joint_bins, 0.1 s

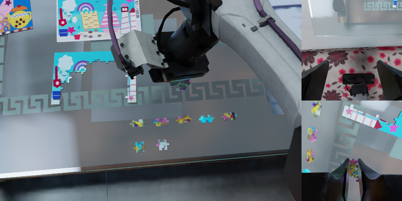R joints 22 141 125 -70 -31 -84, 430 -61 17, -14 50 -86, 96 29 1, 15. L joints 10 85 111 -87 6 9, 277 340 294, 50 -1 -87, -1 -100 1, 87. Camera 155 -28 704, 32 1 -95, -7 -100 -3

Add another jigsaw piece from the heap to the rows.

128 125 127 128 128 128 30 128 128 128 128 128 128 255
